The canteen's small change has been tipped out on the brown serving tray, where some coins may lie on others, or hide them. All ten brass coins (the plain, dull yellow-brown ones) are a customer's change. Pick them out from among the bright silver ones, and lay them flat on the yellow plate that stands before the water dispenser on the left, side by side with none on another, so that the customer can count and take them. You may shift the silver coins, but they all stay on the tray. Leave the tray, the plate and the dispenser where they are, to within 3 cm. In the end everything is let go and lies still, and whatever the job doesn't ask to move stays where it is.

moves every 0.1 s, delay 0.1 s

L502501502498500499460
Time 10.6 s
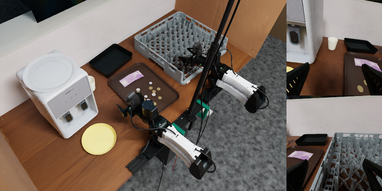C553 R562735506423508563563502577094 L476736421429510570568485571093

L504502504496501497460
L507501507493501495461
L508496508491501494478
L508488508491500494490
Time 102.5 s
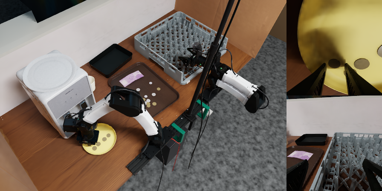C553 R562735506423508563563502577094 L430779378492600500599508492032

L498495501500500502500
L496491501500500503500
L494484501500500506500
L492476501501500508500
L500468507501499507500
L509461513501499506500
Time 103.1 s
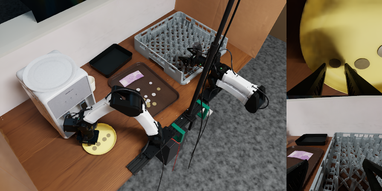C553 R562735506423508563563502577094 L429777378488599501599512491032

L521466520500498504500
L529475525500498503500
L530482526500497501500
L532486523500496500500
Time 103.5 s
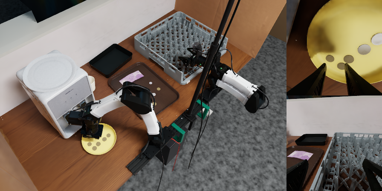C553 R562735506423508563563502577094 L436770383487599501599513491032

L533488522500496501500
L534489522500496502500
L534489524499495502500
L534490524499495501500
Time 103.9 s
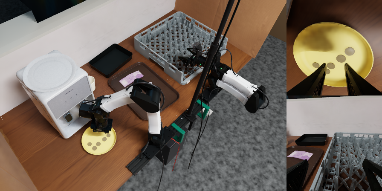C553 R562735506423508563563502577094 L448769391489599503599511492032

L526491518499495501500
L524492518499494501500
L525493521498494502500
L527493526498495502500
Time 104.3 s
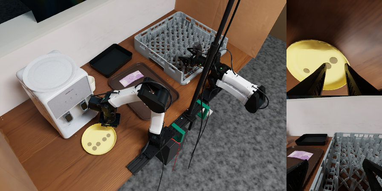C553 R562735506423508563563502577094 L458769399491600503599509493032

L526493526498494502500
L522493527499493502500
L521493527499493502500
L520493528499493502500
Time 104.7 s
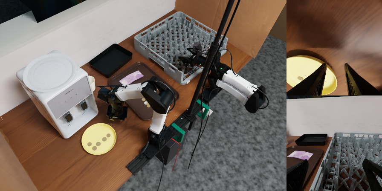C553 R562735506423508563563502577094 L467769409493600503599508493032

L520493529499493502500
L519492532499492502500
L518492534499492502500
L515492538500492502500
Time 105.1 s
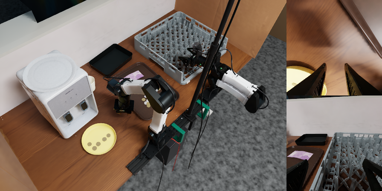C553 R562735506423508563563502577094 L477769420496600502600504495032

L514491540500492503500
L508491529500493503500
L509491529500493503500
L511491533501494503500
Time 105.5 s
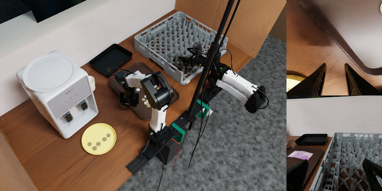C553 R562735506423508563563502577094 L483769430497600501600503498032

L511491533501495503500
L513491535501494503500
L514491537501494503500
L514491537502495503500
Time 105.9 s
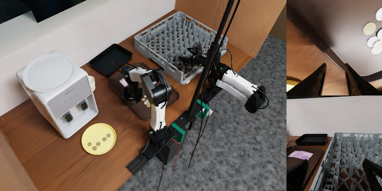C553 R562735506423508563563502577094 L488769439498600501600502499032

L515491537502495502500
L517491539502495502500
L514491534502495502500
L516492534502495502500
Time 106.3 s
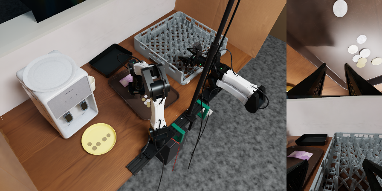C553 R562735506423508563563502577094 L494769451498600501600502501032

L517491537502495501500
L514492530502496502500
L515492531502496501500
L517491533502496501500
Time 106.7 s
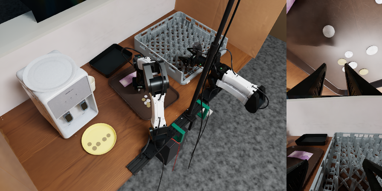C553 R562735506423508563563502577094 L499769459498600500600502504032

L523493540503496500500
L528494540503496500500
L534498533502496500500
L537500527502496500500
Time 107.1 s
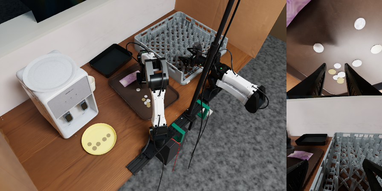C553 R562735506423508563563502577094 L507770470499600501600501505032

L536501522502496499500
L525498517502495500500
L521498511502495500500
L520498508503496501500
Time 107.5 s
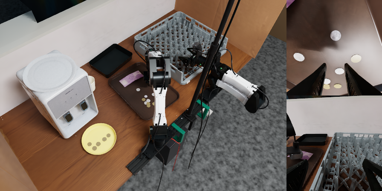C553 R562735506423508563563502577094 L515773473500600500600500506032

L521500507503497501500
L520501504502498500500
L516503500
L512503499
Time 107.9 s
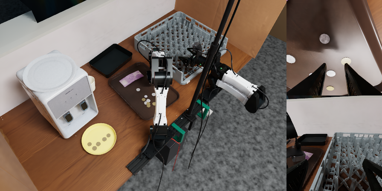C553 R562735506423508563563502577094 L521773475501600502600499508032

L511503499
L512503499
L512503498
L513503498
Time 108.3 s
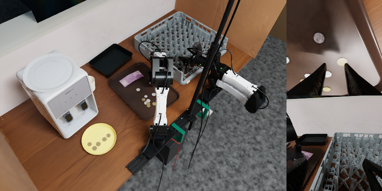C553 R562735506423508563563502577094 L523774475501600502600499508032

L510502499
L507501500
L505500500
L505500500
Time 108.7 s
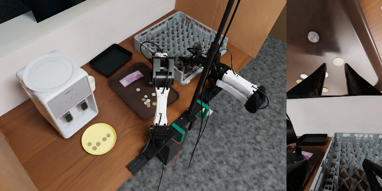C553 R562735506423508563563502577094 L525775474501600502600499509032

L505500500
L505500500
L503500500
hold
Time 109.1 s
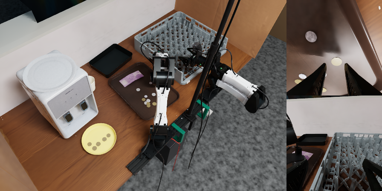C553 R562735506423508563563502577094 L526775474501600502600499509032

hold
hold
L499504498499499501500
L498509495498500501500
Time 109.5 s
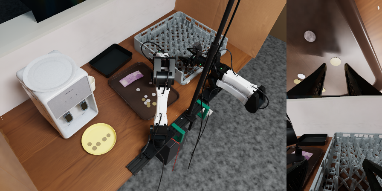C553 R562735506423508563563502577094 L526775474501600502600499509032

L498508496
L498510495497500501500
L498509497497500501500
L498510497497500501500
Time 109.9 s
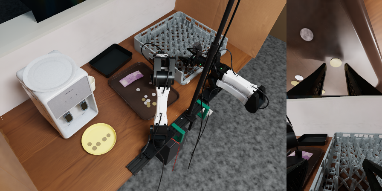C553 R562735506423508563563502577094 L526778473501600500600499510032

L498509497497500501500
L498508497
L498506498
L498508497498500501500
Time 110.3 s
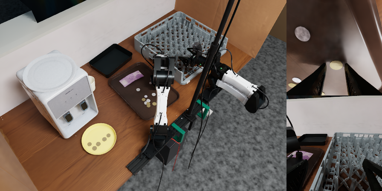C553 R562735506423508563563502577094 L526780472501600498600499510032

L498510497497500501500
L498509497497500501500
L498509497497500501500
L498509497
L498509497
L498509497
L498509497
L498509497
L498509497
L498509497497500501495
L498509497497500501495
L497509497497500502492
L496509497497500502492
L495509497497500502494
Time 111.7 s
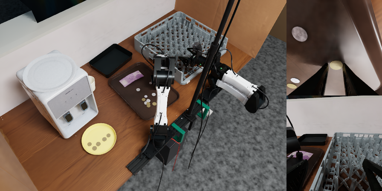C553 R562735506423508563563502577094 L527780472502600498600499509024

L494509497497500502500
L494509497497500502500
L494509497497500502500
L494501500500500502506
L495492503502500502500
L495483505505500501500
L495475508507500501500
L495468509509500501500
L496463511511500501500
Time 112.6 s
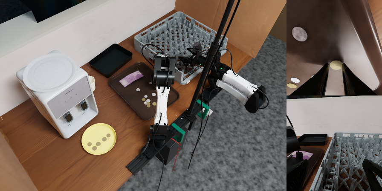C553 R562735506423508563563502577094 L527779472502600499600498509023

L496469509509500501500
L495478506506500501500
L495485504504499501500
L495486503503500501500
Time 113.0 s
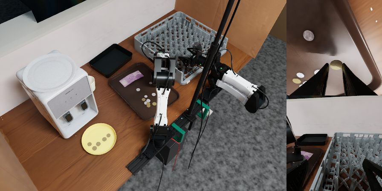C553 R562735506423508563563502577094 L527774474502600505600498509023

L496486503503500501500
L496486503504500501500
L496486504504500501500
L497489502
L498495501
hold
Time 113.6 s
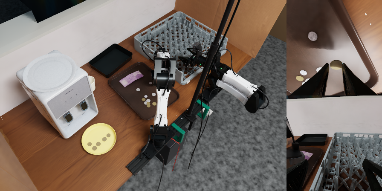C553 R562735506423508563563502577094 L527770475501600508600498509023

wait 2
L495499496
L490498491
L480497480499501501500
L473497472
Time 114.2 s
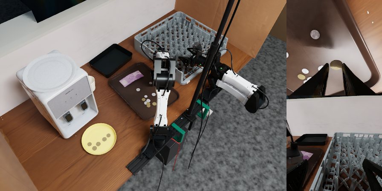C553 R562735506423508563563502577094 L525769473501600508600498509023

L479499479
L479500478499503502500
L478501474499504502500
L480502477499504501500
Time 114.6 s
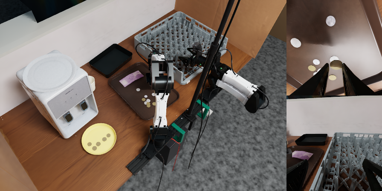C553 R562735506423508563563502577094 L518768465500600507600499509023

L477501477500503502500
L476502474500504502500
L478503474499503501500
L476502474499504501500
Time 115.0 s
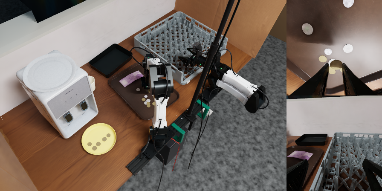C553 R562735506423508563563502577094 L510767457498600506600501508023

L475504472499504502500
L477505472499504502500
L476504471499505502500
L475504469499505501500
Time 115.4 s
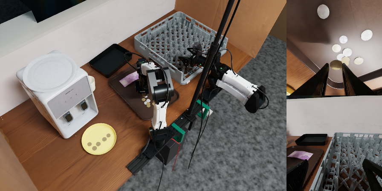C553 R562735506423508563563502577094 L502766448497600506600503507023

L475505470499505501500
L476505470499506501500
L476506469499506502500
L481505474499505501500
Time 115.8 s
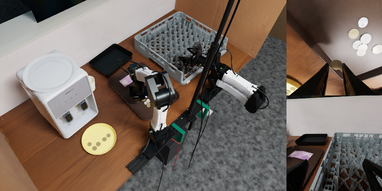C553 R562735506423508563563502577094 L493766438496600505600504506023

L480505474498506501500
L478506471498506501500
L484506476498505500500
L484506476499506501500
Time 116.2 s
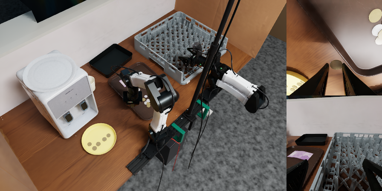C553 R562735506423508563563502577094 L485766429494600505600506504023

L482506474499506500500
L478506469499505500500
L477506470499506501500
L478506471499507501500
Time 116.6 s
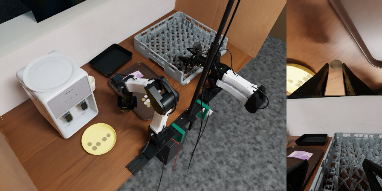C553 R562735506423508563563502577094 L477766420492600504600508503023

L479506471499507500500
L479506471499507500500
L479506472499507500500
L478507473499507500500
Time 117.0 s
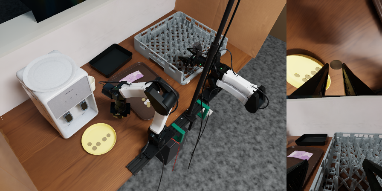C553 R562735506423508563563502577094 L468766410490599503600510502023

L476507474499507500500
L473507475499507500500
L468506476499507500500
L463504478500507501500
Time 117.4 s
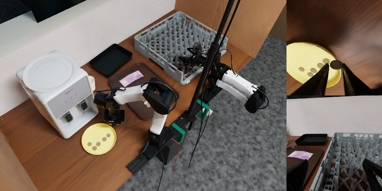C553 R562735506423508563563502577094 L461767399489599501599511499023

L461504479500507501500
L469504486501507500500
L469507487501507501500
L467510486501506501500
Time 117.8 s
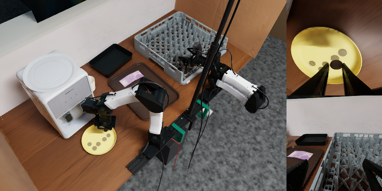C553 R562735506423508563563502577094 L450767391488599500599512496023

L467512485502505500500
L477510492502504499500
L483514496502504500500
L485517499503504500500
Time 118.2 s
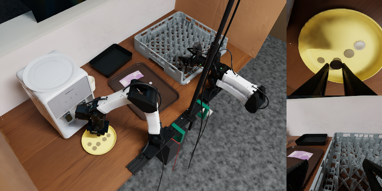C553 R562735506423508563563502577094 L441769386487599499599513493023

L487520498503503499500
L489519498503502499500
L490515500503502499500
L492512502503501499500
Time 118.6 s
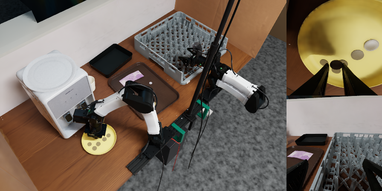C553 R562735506423508563563502577094 L438773384486599499599514491023

L493513503503501499500
L493513503503501499500
L495515502503501499500
L495516502503501499500
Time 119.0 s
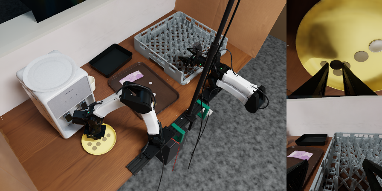C553 R562735506423508563563502577094 L437775383485599499598514490023

L497514503503501498500
L501513503503500497500
L501511503503500498500
L500510503504500498500
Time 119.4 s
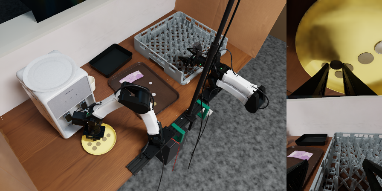C553 R562735506423508563563502577094 L436777383485599499598515490023

L501510503503500498500
L502510504503500497500
L502509504503501498500
L501505504503501499514
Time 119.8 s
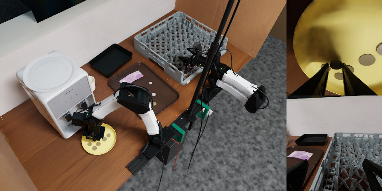C553 R562735506423508563563502577094 L435778383486599500598514490023

L501503502502500499509
L502502501
L502502500
hold
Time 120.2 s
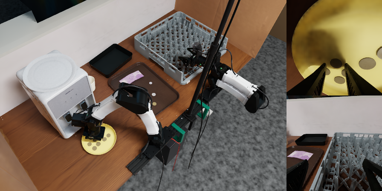C553 R562735506423508563563502577094 L435779384486599502599514490032

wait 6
L499496500500500501500
L497491500500500503500
L494484501501500506500
L491476501501500509500
L501469507501500508500
L512466514501500505500
L525473521501499502500
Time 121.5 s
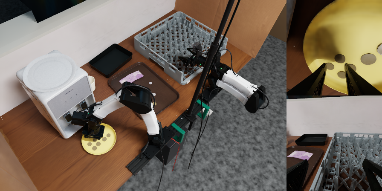C553 R562735506423508563563502577094 L435774384482598502598518491032

L531481526501499501500
L532487527501498500500
L533490525501497500500
L534492525500496500500
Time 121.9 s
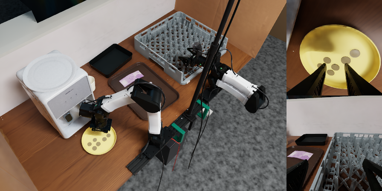C553 R562735506423508563563502577094 L445769392484599504598516490032

L529493520500496500500
L528494520499496500500
L529495521499496500500
L523495516499496501500
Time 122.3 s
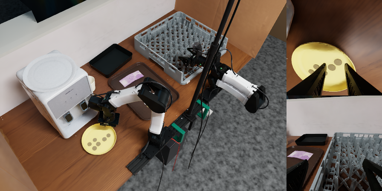C553 R562735506423508563563502577094 L456769400487599505599513491032

L522495515499495502500
L524495518499495501500
L529496523499496501500
L528496524500495501500
